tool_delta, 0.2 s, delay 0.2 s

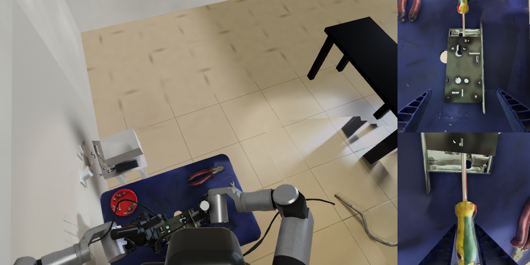R 51 1251 302, -11 98 16, -51 -19 84, 30. L -163 1196 193, 53 80 28, 47 0 -88, 103. Camera 1295, 0 87 49, 100 0 0

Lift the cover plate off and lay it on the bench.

R498501496499511502470 L501500548499508502501
